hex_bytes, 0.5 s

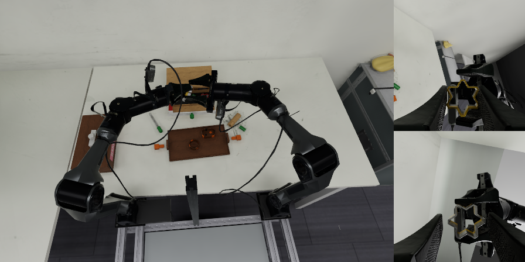R -26 571 477, -98 12 17, -14 23 -96, 52. L -46 570 478, 88 13 46, 27 -92 -26, 36. Camera 954, -1 87 49, 100 1 0

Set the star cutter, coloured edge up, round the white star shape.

8AC7F85657AE8D37857A883E74C83A8967BE869C01
